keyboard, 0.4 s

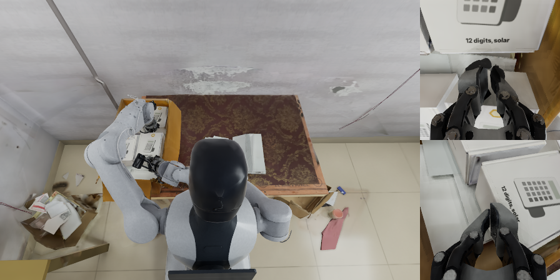R -303 1058 434, -67 57 48, 38 -29 88, 0. L -303 1069 632, 0 99 16, 100 0 -4, 0. Camera 1267, 2 88 47, 100 -2 0

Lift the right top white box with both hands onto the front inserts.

R> a1 s6 L> a1 r2 w8
